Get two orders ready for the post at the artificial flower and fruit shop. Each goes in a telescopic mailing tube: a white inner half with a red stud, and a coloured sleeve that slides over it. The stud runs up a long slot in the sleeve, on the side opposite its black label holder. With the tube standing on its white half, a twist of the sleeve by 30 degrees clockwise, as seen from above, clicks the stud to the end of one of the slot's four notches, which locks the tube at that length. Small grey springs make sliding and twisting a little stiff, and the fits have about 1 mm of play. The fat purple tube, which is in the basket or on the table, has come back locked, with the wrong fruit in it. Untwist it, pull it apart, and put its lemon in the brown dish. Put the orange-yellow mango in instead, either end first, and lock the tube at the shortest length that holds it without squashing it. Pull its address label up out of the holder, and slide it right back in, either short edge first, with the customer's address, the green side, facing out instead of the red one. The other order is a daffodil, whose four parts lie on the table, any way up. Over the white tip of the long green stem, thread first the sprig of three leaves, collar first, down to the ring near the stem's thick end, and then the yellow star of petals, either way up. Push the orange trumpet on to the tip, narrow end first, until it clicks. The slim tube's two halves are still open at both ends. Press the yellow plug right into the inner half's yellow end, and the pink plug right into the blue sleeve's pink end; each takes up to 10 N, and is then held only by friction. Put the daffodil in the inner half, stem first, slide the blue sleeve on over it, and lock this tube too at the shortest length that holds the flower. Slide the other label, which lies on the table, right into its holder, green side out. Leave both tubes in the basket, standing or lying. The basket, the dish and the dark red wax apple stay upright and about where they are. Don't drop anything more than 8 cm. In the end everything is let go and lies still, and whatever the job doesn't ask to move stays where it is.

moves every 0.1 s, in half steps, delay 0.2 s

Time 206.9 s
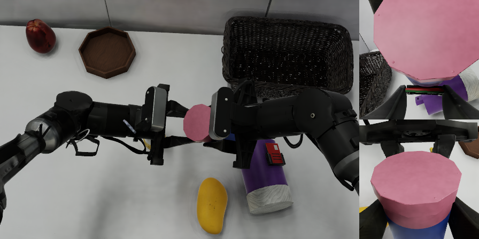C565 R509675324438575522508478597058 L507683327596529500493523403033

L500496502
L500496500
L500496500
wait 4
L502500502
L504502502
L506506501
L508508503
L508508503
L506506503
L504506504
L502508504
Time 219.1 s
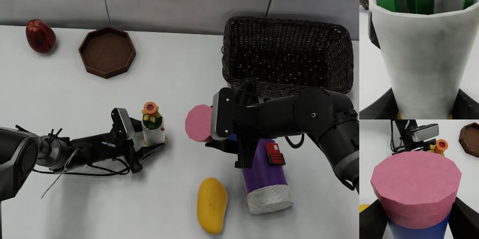C565 R510675324438575522508478597058 L485734344585539535537500407048

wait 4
R507506511500508498490
R514512523500516494490
R525520540501530490490
R536528551501540484490
R541530561505544484490
R544528567507546485490
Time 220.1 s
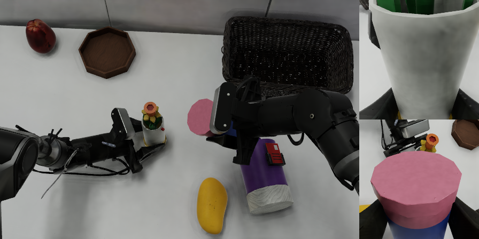C565 R512677329444577531520477595058 L485734344585539535537500407048

R542520569511546489490
R538514569513546493490
R534506565518542497490
R530498566522540498490
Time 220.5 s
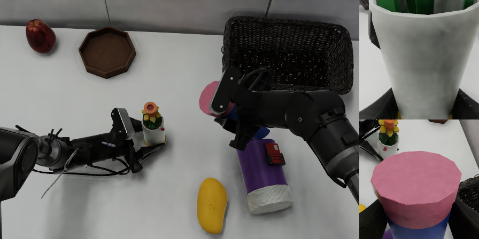C565 R518680340459578547542471586058 L485734344585539535537500407048

R523490562524536502490
R517484561524532504490
R509478555527526508490
R500472552527522510490
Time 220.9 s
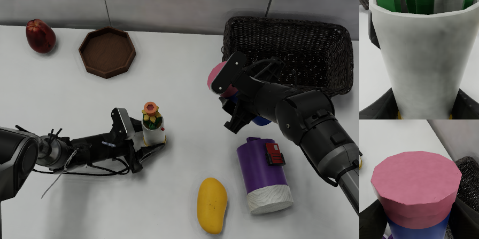C565 R522678349470572563561464571058 L485734344585539535537501407048

R490464549529518514490
R484460545532514517490
R473454540532508521490
R463452535530502526490
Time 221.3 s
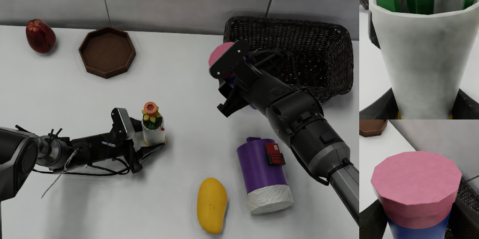C565 R521674357473560576572460557058 L485734344585539535537501407048

R450450524529496530490
R439450517527490532490
R426454504523482534490
R417458493519476535490
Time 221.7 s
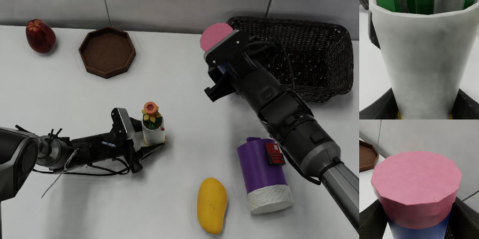C565 R514667362466543584580466550058 L485734344585539535537500407048

R439472491512482521490
R438480481506478520490
R432486474504472522490
R442488477501474518490
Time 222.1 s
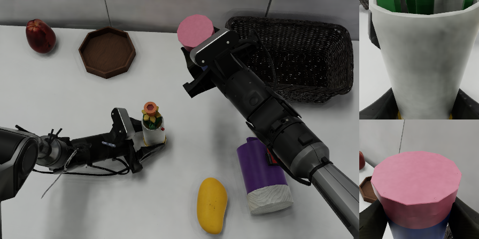C565 R503662361453530583580476554058 L485734344585539535537500407048

R439496469497470516490
R437502461495470514490
R453502470497478510490
R453508468495478508490
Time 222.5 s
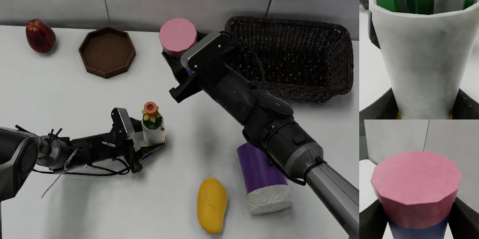C565 R493660357438524575574486565058 L485734344585539535537500407048

R459514469493478507490
R468514475492482505490
R470516472492482501490
R474518474494484500490
